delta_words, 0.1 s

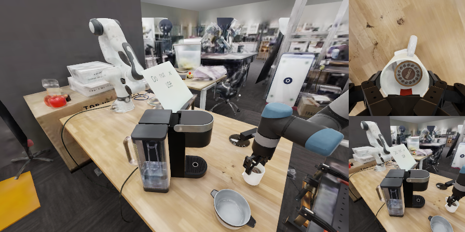R 333 511 403, 0 100 0, 92 0 39, 70. Camera 594, -2 50 86, 100 3 0

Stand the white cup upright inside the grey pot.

R left 19 up 67 near 24 ccw 10 close 40
